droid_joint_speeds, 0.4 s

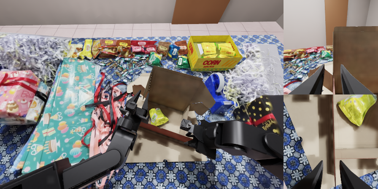R joints 4 46 36 -125 -34 20 67, 308 -146 78, 13 39 -91, 93 -36 -3, 29. L joints 4 -22 -64 107 14 43 8, 452 18 156, 92 -37 10, -37 -93 -1, 29. Torso joints 31. Base. Camera 220 24 558, 50 0 -87, 0 -100 0

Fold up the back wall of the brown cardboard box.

[0.04, 0.22, -0.14, -0.35, -0.19, -0.12, 0.11, 0.70, -0.14, -0.25, -0.01, 0.28, -0.05, 0.04, 0.00, 0.70, 0.000, 0.000, 0.000, 0.000]
